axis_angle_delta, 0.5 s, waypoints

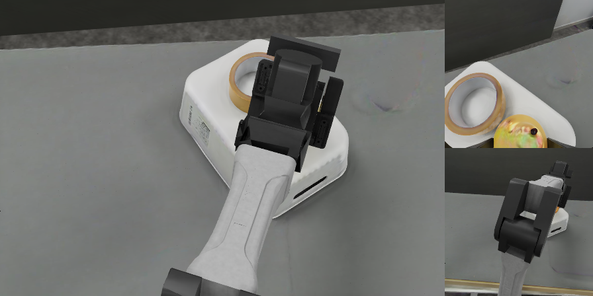R 359 -373 146, 53 -55 -65, -72 -69 0, 66. Camera -12 -54 968, 41 -22 -89, -48 -88 0

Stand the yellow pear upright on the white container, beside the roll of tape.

position: -0.2 0.5 0.0; rotation: 0.62 0.63 0.48 0.9; gripper: 2.5
